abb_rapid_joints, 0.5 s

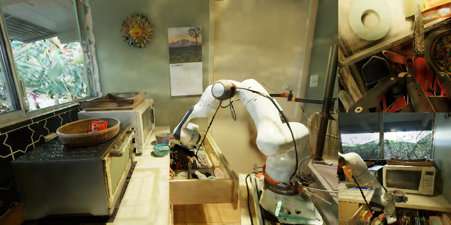R joints -40 41 13 -114 41 162 19, 565 -263 76, 32 20 -93, 95 -1 32, 24. Camera 196 762 740, 37 -90 -22, -93 -37 -4
MoveAbsJ [-39.8,41.2,13.1,-114.3,40.7,161.9,19.2], vmax, fine, tool0;
g_MoveTo 23.8;

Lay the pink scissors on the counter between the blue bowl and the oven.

MoveAbsJ [-40.5,34.3,13.0,-119.8,41.2,160.3,19.4], vmax, fine, tool0;
g_MoveTo 0.1;
